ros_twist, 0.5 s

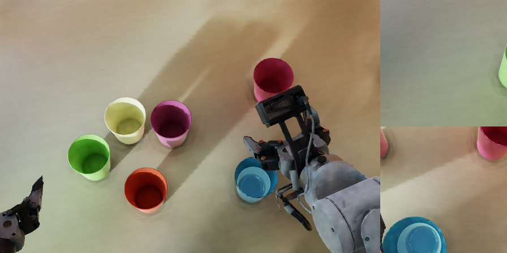R 447 -241 183, 80 9 -59, 14 -99 3, 103. L 475 203 196, 92 -14 -38, -16 -99 -3, 103. Camera 179 -12 1037, 34 -10 -94, -29 -96 0

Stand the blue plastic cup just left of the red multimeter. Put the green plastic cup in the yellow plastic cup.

right_twist: {linear: {x: -0.047, y: 0.035, z: -0.057}, angular: {x: 0.02, y: 0.07, z: -0.02}}
right_gripper: {position: 0.102}
left_twist: {linear: {x: 0.042, y: -0.127, z: -0.065}, angular: {x: 0.06, y: 0.44, z: -0.05}}
left_gripper: {position: 0.102}
